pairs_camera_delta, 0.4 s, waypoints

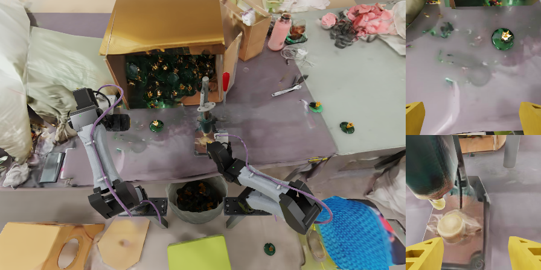R 65 36 985, -10 -49 86, 99 -4 10, 51. L -345 -49 845, -2 -3 100, 100 -1 2, 75. Camera 1002, 1 -49 -87

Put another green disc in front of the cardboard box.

R: position x=+163 y=-32 z=+47 rotation rx=-3.7 ry=+7.5 rz=+7.4 grip=+1 | L: position x=+0 y=+0 z=+0 rotation rx=+0.1 ry=+0.0 rz=+0.0 grip=-1
